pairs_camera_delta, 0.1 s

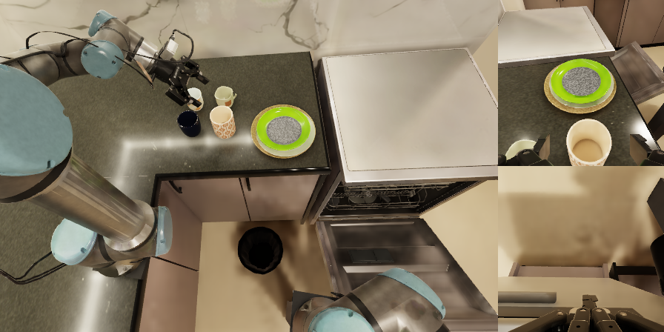R 515 680 971, 4 -40 92, -100 5 6, 1. L -140 -224 813, 74 40 54, -17 89 -42, 87. Camera 1662, -7 -44 -89

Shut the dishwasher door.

R: position x=-1 y=-22 z=-15 rotation rx=+0.3 ry=+0.0 rz=+0.0 grip=-1 | L: position x=+0 y=+0 z=+0 rotation rx=+0.0 ry=+0.1 rz=+0.0 grip=+1
